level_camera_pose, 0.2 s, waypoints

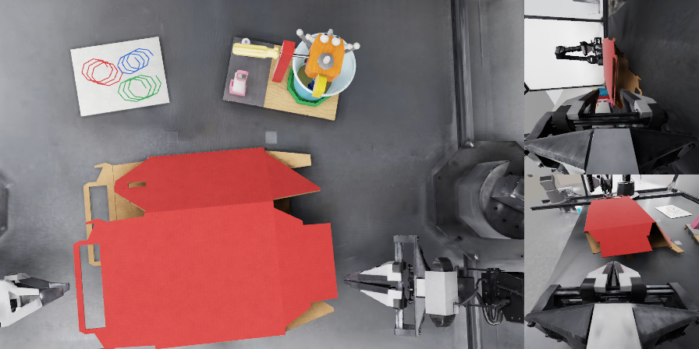R 197 803 -123, -93 37 0, 1 4 100, 0. L -249 768 -130, 98 16 12, -16 99 -3, 46. Camera 867, 7 100 6, 100 -7 0
R549701219407537500501504600000 L438692218598516512484599497046

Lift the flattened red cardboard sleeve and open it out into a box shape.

R550702220407538502502500600000 L437694218598517510483599499047
